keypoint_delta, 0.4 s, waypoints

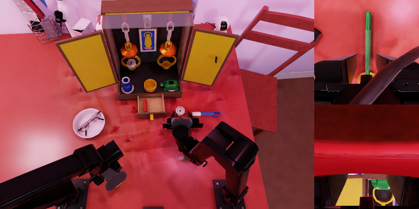R 128 837 350, 0 35 94, -100 1 -1, 62. L -175 841 88, 8 99 -10, 75 1 66, 31. Camera 861, 2 90 43, 100 -2 0

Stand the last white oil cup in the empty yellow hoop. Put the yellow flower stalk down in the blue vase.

R499503504492498502502496500 L501504500498499499505500505
